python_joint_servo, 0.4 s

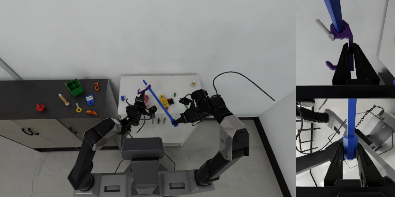R joints 12 96 -84 67 47 -6, 228 -160 197, -7 76 -65, 34 -60 -73, 22. L joints -47 125 -58 -72 29 95, 431 -6 180, 95 -31 3, 4 3 -100, 9. Camera -81 -7 958, 52 -3 -86, -4 -100 1
right.servo_j([0.207, 1.674, -1.470, 1.171, 0.826, -0.099])
right.gripper.move(0.022)
left.servo_j([-0.829, 2.174, -1.016, -1.251, 0.510, 1.659])
left.gripper.move(0.009)

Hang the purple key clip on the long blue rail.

right.gripper.move(0.000)
left.servo_j([-0.887, 2.095, -0.816, -1.376, 0.567, 1.663])
left.gripper.move(0.021)
